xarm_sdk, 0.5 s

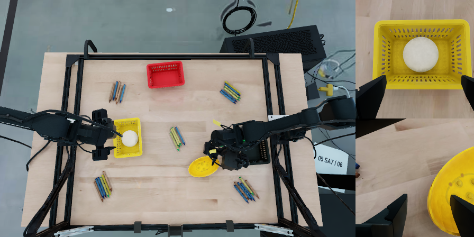R -134 -179 53, -58 29 -76, 31 94 13, 43. L -25 238 127, 5 -40 -91, -99 -11 0, 80. Camera -141 -6 983, 21 -1 -98, -1 -100 1
right.set_servo_cartesian([-134.3, -178.5, 52.7, 170.4, -39.7, 168.0])
right.set_gripper_position(458)
left.set_servo_cartesian([-24.9, 237.7, 126.6, -179.8, -23.9, -83.8])
left.set_gripper_position(850)

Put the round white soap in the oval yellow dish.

right.set_servo_cartesian([-134.0, -177.9, 52.9, 170.6, -39.7, 168.1])
right.set_gripper_position(0)
left.set_servo_cartesian([-24.8, 237.7, 126.7, -179.7, -24.0, -83.8])
